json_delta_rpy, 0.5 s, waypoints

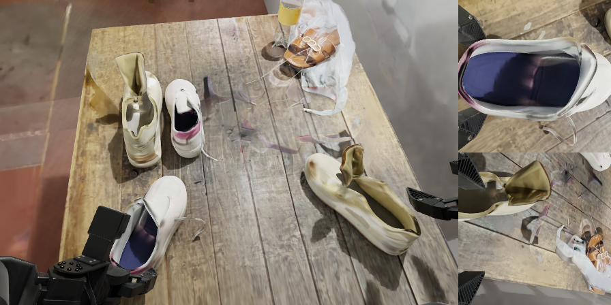R 327 -331 175, 62 17 -77, 33 -94 6, 101. L 270 260 52, 29 -14 -95, -45 -89 -1, 80. Camera 159 77 714, 46 -7 -89, -15 -99 0

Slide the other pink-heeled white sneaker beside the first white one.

{"right": {"position": {"x": -73.5, "y": 26.2, "z": -40.2}, "rotation": {"roll": -3.8, "pitch": 19.9, "yaw": 12.3}, "grip": 0.93}, "left": {"position": {"x": 19.3, "y": -71.4, "z": -0.8}, "rotation": {"roll": 0.1, "pitch": 1.0, "yaw": -0.9}, "grip": 0.59}}
